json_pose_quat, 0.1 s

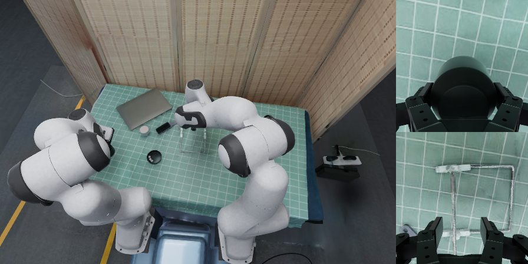R 496 6 138, 0 1 -100, -100 -2 0, 45. L 320 462 108, 0 0 -100, -100 -1 0, 67. Camera -137 -45 1171, 49 2 -87, 8 -100 2
{"right": {"position": [0.496, 0.006, 0.138], "rotation": [0.002, -0.714, 0.701, 0.002], "gripper": 0.045}, "left": {"position": [0.320, 0.462, 0.108], "rotation": [0.001, -0.711, 0.703, -0.001], "gripper": 0.067}}

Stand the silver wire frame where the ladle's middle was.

{"right": {"position": [0.501, 0.010, 0.139], "rotation": [-0.001, -0.716, 0.698, 0.001]}, "left": {"gripper": 0.028}}
